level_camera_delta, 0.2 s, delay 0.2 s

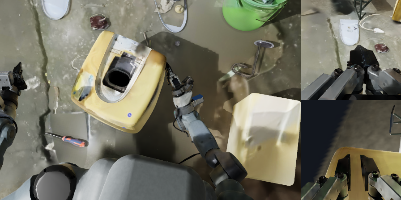R 64 1164 414, -42 -46 78, -21 89 41, 14. L -483 1009 353, -3 42 91, 100 0 3, 0. Camera 1443, 0 98 21, 100 0 0

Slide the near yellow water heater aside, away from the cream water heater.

R473487511501495501501 L500500500500500500500
